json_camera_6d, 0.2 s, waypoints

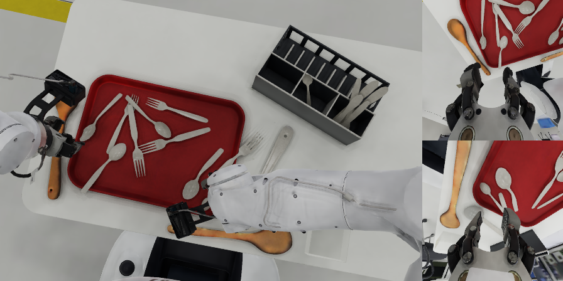R 15 121 909, -12 11 99, -38 -92 5, 44. L -296 -3 815, 10 1 99, 85 51 -9, 46. Camera 998, 0 -17 -99
{"right": {"position": [0.015, 0.121, 0.909], "rotation": [-0.915, 0.372, -0.156, -0.384, -0.922, 0.052], "gripper": 0.044}, "left": {"position": [-0.296, -0.003, 0.815], "rotation": [0.513, -0.858, -0.043, 0.852, 0.514, -0.095], "gripper": 0.046}}

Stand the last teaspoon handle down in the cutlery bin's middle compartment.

{"right": {"position": [0.001, 0.134, 0.915], "rotation": [-0.762, 0.630, -0.150, -0.644, -0.763, 0.066], "gripper": 0.045}, "left": {"position": [-0.300, -0.004, 0.816], "rotation": [0.506, -0.861, -0.046, 0.856, 0.508, -0.094], "gripper": 0.045}}
